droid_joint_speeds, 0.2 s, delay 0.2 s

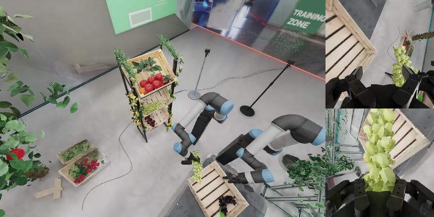R joints -188 -61 93 -96 -53 -47, 578 -49 394, -27 64 -72, 38 -61 -69, 44. L joints -188 -78 127 -174 -116 -47, 554 201 453, 46 -50 -73, 34 -66 67, 85. Camera 988 -97 1559, -45 -41 -79, -67 74 0

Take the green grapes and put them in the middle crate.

[-0.16, -0.47, 0.21, -0.27, -0.70, 0.69, 0.96, 0.25, -0.62, 0.18, 0.55, 0.27, 0.77, 0.00]
